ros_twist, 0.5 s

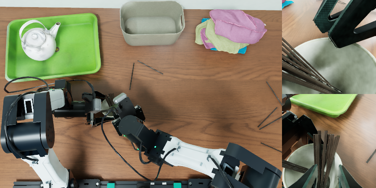R 271 91 114, 73 49 -48, 56 -83 0, 21. L 274 118 63, 6 -97 -23, -100 -6 0, 66. Camera 44 39 904, 33 -3 -94, -1 -100 3

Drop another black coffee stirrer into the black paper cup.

right_twist: {linear: {x: -0.009, y: -0.146, z: 0.006}, angular: {x: 0.05, y: 0.38, z: -0.38}}
right_gripper: {position: 0.022}
left_twist: {linear: {x: 0.000, y: 0.000, z: 0.000}, angular: {x: 0.00, y: 0.00, z: 0.00}}
left_gripper: {position: 0.065}
